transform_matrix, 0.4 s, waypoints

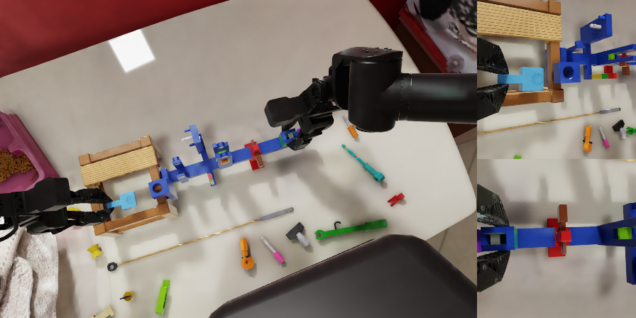R 381 -178 95, 1 26 -97, 100 -3 0, 30. L 345 270 168, -3 -52 -85, -100 7 -1, 13. Camera 168 29 942, 23 -8 -97, -33 -94 0
right matrix: 0.024 1.000 0.009 0.381 0.965 -0.026 0.259 -0.178 0.260 0.002 -0.966 0.095; gripper: 0.030
left matrix: -0.071 -0.997 -0.026 0.345 -0.848 0.074 -0.524 0.270 0.525 -0.015 -0.851 0.168; gripper: 0.013

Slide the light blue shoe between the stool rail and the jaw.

right matrix: 0.019 1.000 0.010 0.380 0.965 -0.021 0.263 -0.174 0.263 0.005 -0.965 0.092; gripper: 0.000
left matrix: -0.053 -0.998 -0.019 0.350 -0.848 0.055 -0.526 0.257 0.527 -0.012 -0.850 0.143; gripper: 0.000
